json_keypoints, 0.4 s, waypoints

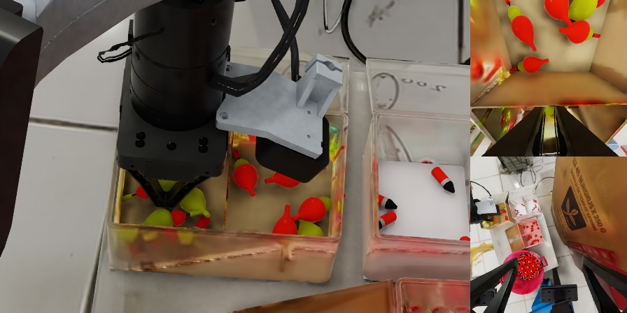R 279 -181 306, 45 -2 -89, -1 -100 1, 98. L 442 140 28, -6 2 -100, -96 -26 5, 16. Camera 0 -3 703, 57 13 -81, 30 -95 6
{"right": {"points": [224.3, -178.9, 412.8, 279.4, -121.9, 305.0, 278.0, -240.1, 306.6]}, "left": {"points": [448.7, 137.5, 147.4, 424.2, 135.4, 28.6, 458.9, 144.8, 26.7]}}

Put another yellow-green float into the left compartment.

{"right": {"points": [224.2, -178.9, 412.9, 279.3, -122.0, 305.1, 277.9, -240.2, 306.8]}, "left": {"points": [447.3, 139.0, 148.5, 429.2, 137.3, 28.8, 459.9, 145.3, 28.2]}}
